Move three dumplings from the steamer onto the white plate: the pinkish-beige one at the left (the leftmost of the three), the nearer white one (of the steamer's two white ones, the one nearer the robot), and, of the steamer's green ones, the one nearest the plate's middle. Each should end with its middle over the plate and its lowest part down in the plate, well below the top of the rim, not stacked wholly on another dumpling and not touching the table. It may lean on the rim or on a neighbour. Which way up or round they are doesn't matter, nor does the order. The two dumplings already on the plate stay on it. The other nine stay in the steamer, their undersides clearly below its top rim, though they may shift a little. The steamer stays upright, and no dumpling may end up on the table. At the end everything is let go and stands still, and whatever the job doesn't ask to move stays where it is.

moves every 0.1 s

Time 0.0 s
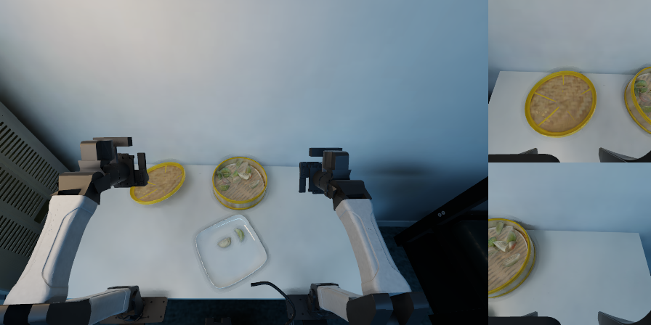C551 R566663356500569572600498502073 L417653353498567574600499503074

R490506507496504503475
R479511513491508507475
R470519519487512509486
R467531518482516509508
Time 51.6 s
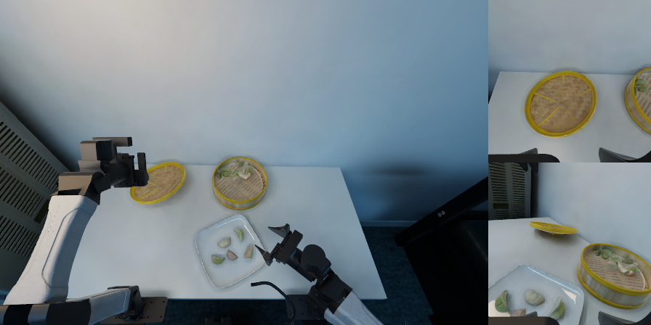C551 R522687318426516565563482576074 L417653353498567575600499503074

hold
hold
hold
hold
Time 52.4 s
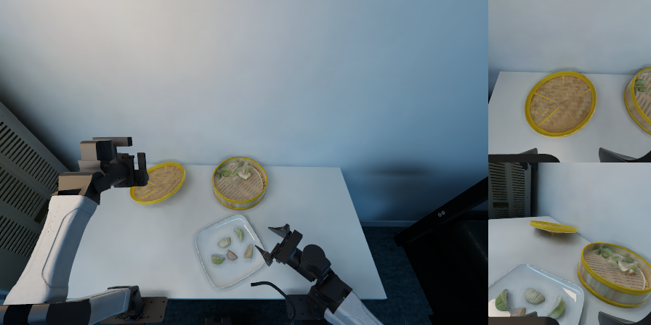C551 R522687318426516565563483576074 L417653353498567575600499503074

hold
hold
hold
hold
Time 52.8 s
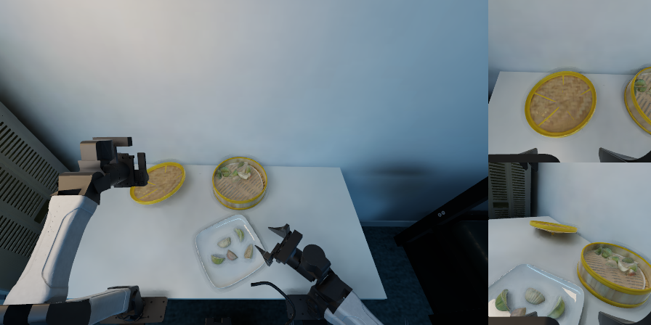C551 R522687318426516565563483576074 L417653353498567575600499503074

hold
hold
hold
hold
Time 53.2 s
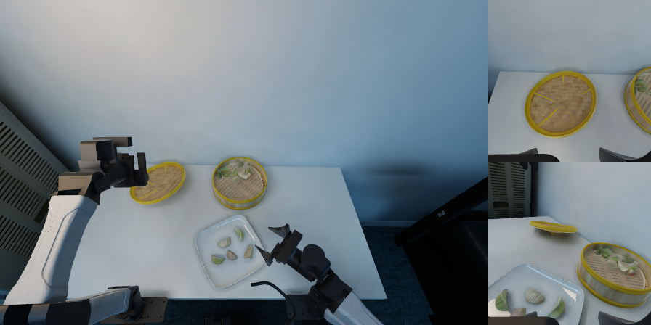C551 R522687318426516565563482576074 L417653353498567575600499503074

done
